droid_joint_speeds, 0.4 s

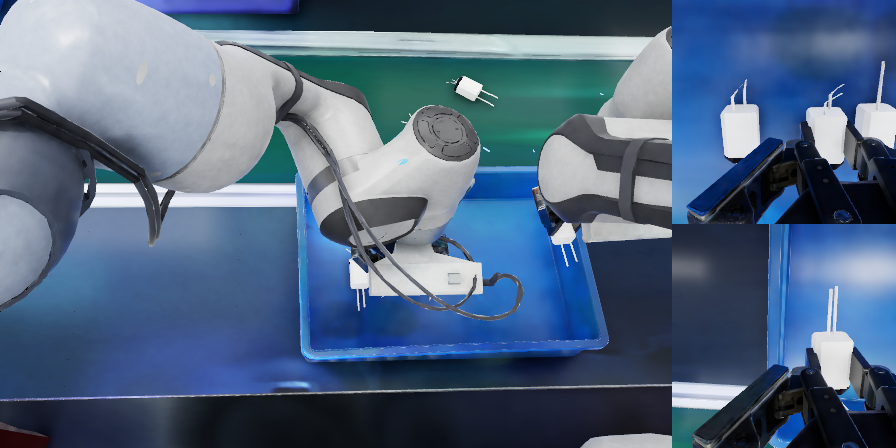R joints -8 -17 6 -161 1 143 -7, 362 -358 128, -2 -2 -100, -7 100 -1, 27. L joints -22 31 -33 -118 28 141 -75, 337 -129 34, -1 3 -100, -3 100 3, 27. Camera 0 7 857, 45 -6 -89, -3 -100 5

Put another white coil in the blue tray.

[-0.01, 0.00, 0.01, 0.00, 0.01, -0.01, -0.02, 1.00, 0.00, -0.01, 0.00, -0.01, 0.00, 0.00, 0.00, 1.00]
